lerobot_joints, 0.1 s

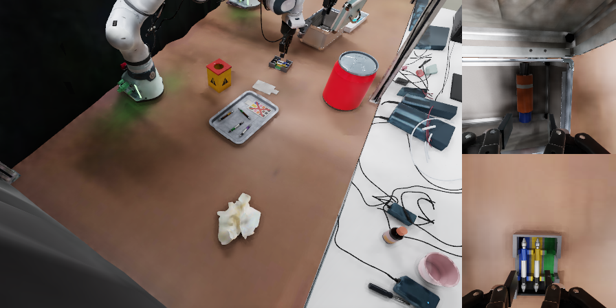R joints 34 48 20 -81 -19 125 57, 471 21 77, 0 -2 -100, 4 -100 2, 37. L joints -1 15 -14 -119 -13 133 7, 560 346 171, -5 -22 -97, -21 -95 23, 45. Camera 841 -1129 868, -29 48 -83, 86 52 0
{"right_j1.pos": 33.6, "right_j2.pos": 47.7, "right_j3.pos": 20.2, "right_j4.pos": -81.5, "right_j5.pos": -19.2, "right_j6.pos": 125.1, "right_j7.pos": 57.1, "right_grip.pos": 42, "left_j1.pos": -1.3, "left_j2.pos": 14.8, "left_j3.pos": -14.2, "left_j4.pos": -118.5, "left_j5.pos": -13.3, "left_j6.pos": 132.7, "left_j7.pos": 7.2, "left_grip.pos": 52}

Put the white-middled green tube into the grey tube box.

{"right_j1.pos": 24.8, "right_j2.pos": 39.3, "right_j3.pos": 22.7, "right_j4.pos": -98.3, "right_j5.pos": -19.4, "right_j6.pos": 133.2, "right_j7.pos": 45.9, "right_grip.pos": 45, "left_j1.pos": -1.3, "left_j2.pos": 14.8, "left_j3.pos": -14.2, "left_j4.pos": -118.5, "left_j5.pos": -13.3, "left_j6.pos": 132.7, "left_j7.pos": 7.2, "left_grip.pos": 52}
